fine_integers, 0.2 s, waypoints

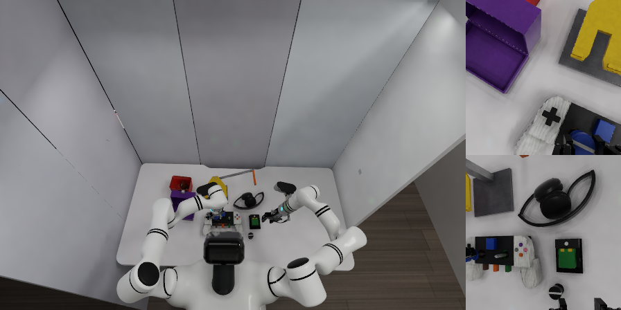R 316 -209 154, 1 38 -93, -1 -93 -38, 37. L 364 47 98, 13 6 -99, 40 -92 0, 28. Camera -121 -16 1337, 57 -2 -82, -1 -100 1
31573,-20891,15376,-27562,95,-71,3737,36374,4670,9805,-30401,-6391,-2130,2765

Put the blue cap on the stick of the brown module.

31644,-20837,15383,-27668,50,-150,3798,36319,4619,8563,-30486,-6351,-2043,2276
